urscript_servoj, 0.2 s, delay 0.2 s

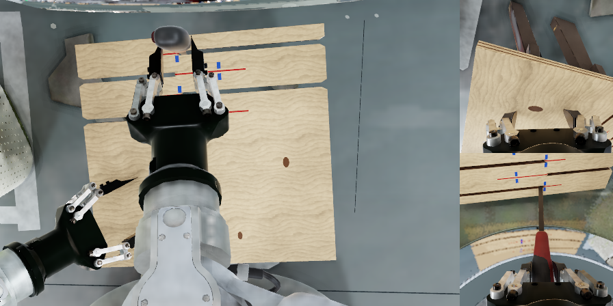R joints -144 -60 88 109 -51 -20 -56, 566 -35 386, 72 13 -68, -3 99 15, 29. L joints 23 -30 51 -108 138 -23 -8, 364 63 222, 26 -59 -76, 92 40 1, 66. Camera 529 -159 954, -13 13 -98, -4 -99 -12
servoj([-2.5144, -1.0556, 1.5363, 1.9108, -0.8925, -0.3514, -0.9796]) # right
rq_move(177) # right
servoj([0.4005, -0.5283, 0.8883, -1.8894, 2.4093, -0.4023, -0.1419]) # left
rq_move(81) # left

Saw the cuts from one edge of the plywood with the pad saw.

servoj([-2.4006, -0.9325, 1.5632, 2.0004, -0.8428, -0.2558, -0.9755]) # right
rq_move(255) # right
servoj([0.4097, -0.5281, 0.8999, -1.8764, 2.4130, -0.4163, -0.1383]) # left
rq_move(83) # left
